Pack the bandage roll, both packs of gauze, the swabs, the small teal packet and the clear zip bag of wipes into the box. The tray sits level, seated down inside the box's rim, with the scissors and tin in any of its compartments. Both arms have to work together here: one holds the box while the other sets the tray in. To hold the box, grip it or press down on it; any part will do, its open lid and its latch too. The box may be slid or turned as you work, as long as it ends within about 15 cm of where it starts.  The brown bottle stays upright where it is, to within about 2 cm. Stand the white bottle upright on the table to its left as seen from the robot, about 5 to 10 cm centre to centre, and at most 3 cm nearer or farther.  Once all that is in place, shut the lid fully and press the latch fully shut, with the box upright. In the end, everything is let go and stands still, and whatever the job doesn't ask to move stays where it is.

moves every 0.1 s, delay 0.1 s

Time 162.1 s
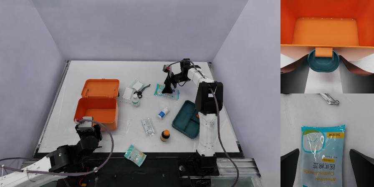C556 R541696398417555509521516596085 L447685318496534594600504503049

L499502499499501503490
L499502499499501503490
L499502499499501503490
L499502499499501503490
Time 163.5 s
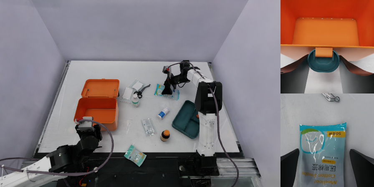C556 R541699398417555509522518596085 L447685318496534594600504503049

R498502492 L499502499499501503490
R497502489 L499502499499501503490
R497501489497501499500 L499502499499501503490
R497503488501501497500 L499502499499501503490
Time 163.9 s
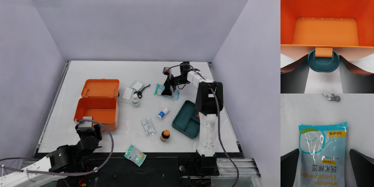C556 R541700397416553511522514596085 L447685318496534594600504503049

R497504487504502496500 L499502499499501503490
R498506487507502495500 L499502499499501503490
R498506492509502494500 L499502499499501503490
R498506497506501494500 L499502499499501503490
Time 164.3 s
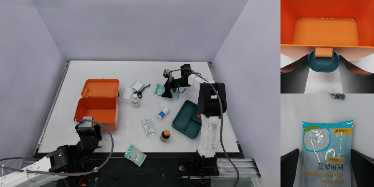C556 R541700394416553516523507597086 L447685318496534594600504503049

R498505499503501494500 L499502499
R499504500501501494500 L499502499499501503490
R499504500501501495500 L499502499499501503490
R499504500501501495500 L499502499499501503490
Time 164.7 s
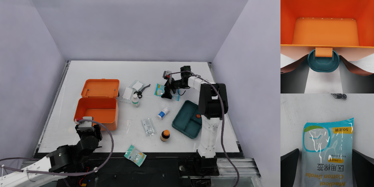C556 R540701393417552517523504597086 L447685318496534594600504503049

R499504500501501495500 L499502499499501503490
R499504500500501495500 L499502499499501503490
R500504500500501496500 L499502499499501503490
R500504500500501497500 L499502499499501503490
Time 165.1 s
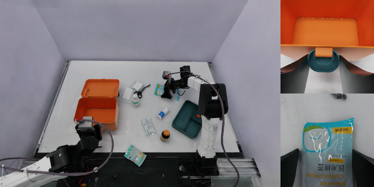C556 R540701393418554518524503597086 L447685318496534594600504503049

R501503500 L499502499499501503490
R502502499 L499502499499501503490
R502502499 L499502499499501503490
R502502499 L499502499499501503490
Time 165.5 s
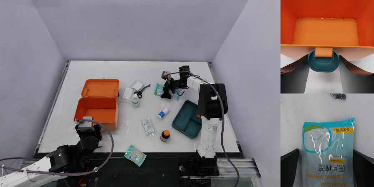C556 R540701394419555519524502597086 L447685318496534594600504503049

R501502499499500499495 L499502499499501503490
R501502498499500499495 L499502499499501503490
R501502499499500499495 L499502499499501503490
R502502499499500499495 L499502499
R502502499499500499495 L499502499499501503490
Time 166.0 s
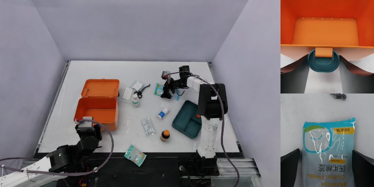C556 R539701394419555519524502597083 L447685318496534594600504503049

R501502499499500500495 L499502499499501503490
R501500498506500498508 L499502499499501503490
R500497498512500496500 L499502499499501503490
R500496498516500494500 L499502499499501503490
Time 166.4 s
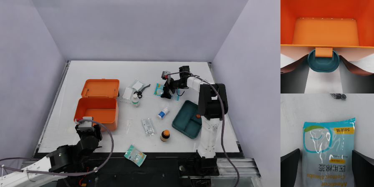C556 R539701393419555521525499597083 L447685318496534594600504503049

R500497499515500494500 L499502499499501503490
R500497501515499494500 L499502499499501503490
R499497501515499495500 L499502499499501503490
R499497500516498494500 L499502499499501503490
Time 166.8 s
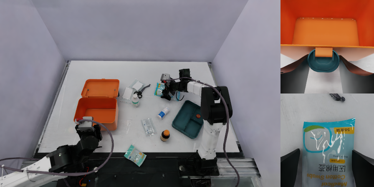C556 R539700391423556530525484595083 L447685318496534594600504503049

R499496500517498494500 L499502499499501503490
R499496500518498494500 L499502499499501503490
R499497499518499494500 L499502499499501503490
R499497500518499494500 L499502499499501503490
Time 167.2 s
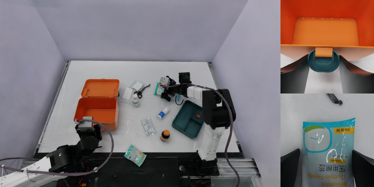C556 R539698390425554539524467592083 L447685318496534594600504503049

R499497500517499494500 L499502499
R499498500516498494500 L499502499499501503490
R499498499516498494500 L499502499499501503490
R500499500512499496500 L499502499499501503490
